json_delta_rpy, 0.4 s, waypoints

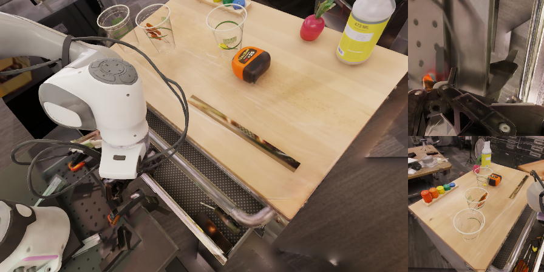R 221 -56 -94, -42 0 -91, 91 4 -42, 87. Camera 320 -372 451, 20 46 -86, 71 -68 -20

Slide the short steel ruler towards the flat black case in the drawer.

{"arm": {"position": {"x": 7.2, "y": -4.6, "z": 12.2}, "rotation": {"roll": -0.6, "pitch": -1.8, "yaw": -0.4}, "grip": 1.00}}
